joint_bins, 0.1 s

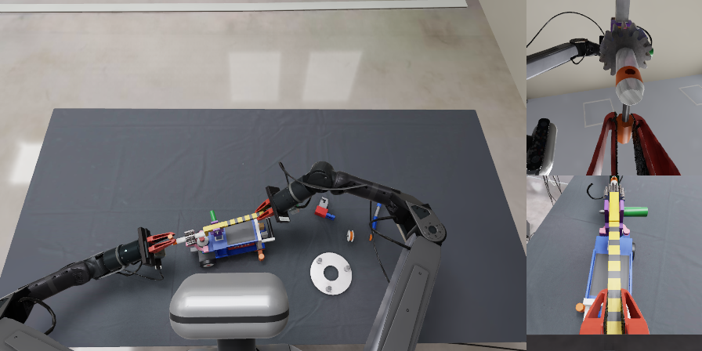R joints 36 145 -78 26 -55 133, 427 -44 229, -18 68 -71, 97 26 1, 14. L joints -1 117 -72 -118 49 -28, 361 205 233, 25 -93 27, 97 26 0, 12. Camera 65 -30 1208, 45 -3 -89, -3 -100 2

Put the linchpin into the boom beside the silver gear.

128 128 128 128 128 128 0 128 128 127 128 128 128 0
